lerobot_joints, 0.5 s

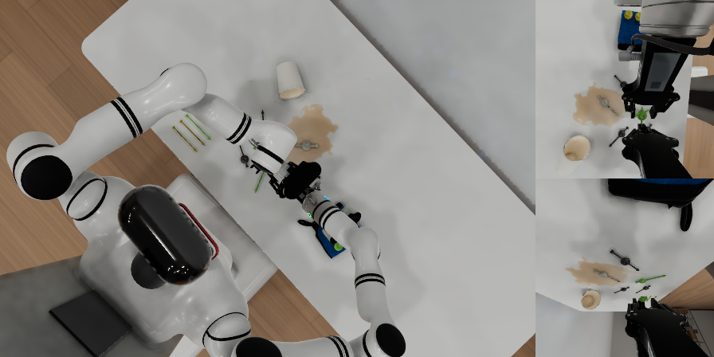R joints 36 86 26 69 140 -36 -104, 286 -22 84, 3 78 -63, -100 3 0, 37. L joints -87 -109 157 64 -83 -68 13, 286 24 72, 0 8 -100, -100 3 0, 2. Camera 197 -74 1321, 5 5 -100, 69 -72 0
{"right_j1.pos": 36.3, "right_j2.pos": 86.0, "right_j3.pos": 25.9, "right_j4.pos": 69.4, "right_j5.pos": 140.4, "right_j6.pos": -35.8, "right_j7.pos": -103.9, "right_grip.pos": 60, "left_j1.pos": -87.3, "left_j2.pos": -108.8, "left_j3.pos": 157.2, "left_j4.pos": 64.0, "left_j5.pos": -83.3, "left_j6.pos": -68.4, "left_j7.pos": 12.5, "left_grip.pos": 3}

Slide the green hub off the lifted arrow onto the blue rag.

{"right_j1.pos": 36.8, "right_j2.pos": 89.0, "right_j3.pos": 25.6, "right_j4.pos": 66.7, "right_j5.pos": 140.1, "right_j6.pos": -35.3, "right_j7.pos": -104.4, "right_grip.pos": 21, "left_j1.pos": -87.3, "left_j2.pos": -108.8, "left_j3.pos": 157.2, "left_j4.pos": 64.0, "left_j5.pos": -83.3, "left_j6.pos": -68.4, "left_j7.pos": 12.5, "left_grip.pos": 0}
